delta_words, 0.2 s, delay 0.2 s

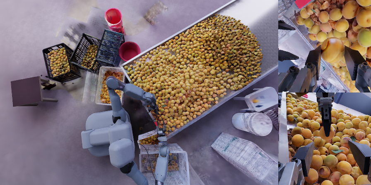R 235 1248 -159, -6 22 97, 88 -45 16, 56. L 226 1269 -85, 46 71 -53, 9 56 82, 33. Camera 1417, 1 99 11, 100 -1 0

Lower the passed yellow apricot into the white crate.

R down 1 away 7 tipaway 0 close 1 L right 2 up 3 away 1 tipaway 0 close 5
